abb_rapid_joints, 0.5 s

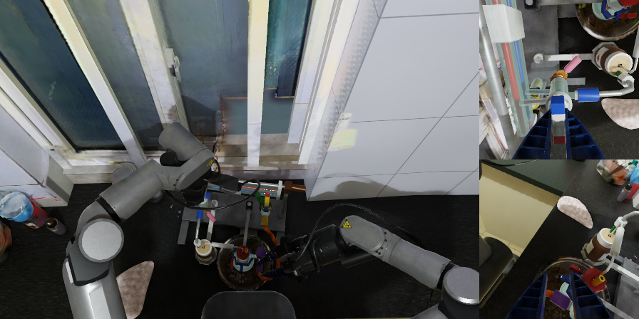R joints -65 -84 78 -114 29 -47 -25, 262 -76 219, -19 83 -52, 90 36 25, 25. L joints -119 45 -100 -67 -60 -82 -36, 456 99 291, 1 0 -100, -99 13 -1, 13. Camera 45 -24 1316, 45 1 -89, -1 -100 -2
T_ROB_R: MoveAbsJ [-65.3,-84.4,77.9,-113.5,28.6,-46.8,-25.4], vmax, fine, tool0;
T_ROB_R: g_MoveTo 24.8;
T_ROB_L: MoveAbsJ [-118.8,45.0,-100.3,-67.5,-59.8,-82.5,-35.5], vmax, fine, tool0;
T_ROB_L: g_MoveTo 12.5;

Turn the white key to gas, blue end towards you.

T_ROB_R: g_MoveTo 25.6;
T_ROB_L: MoveAbsJ [-115.9,45.8,-95.1,-67.9,-63.3,-84.0,8.6], vmax, fine, tool0;
T_ROB_L: g_MoveTo 0.0;
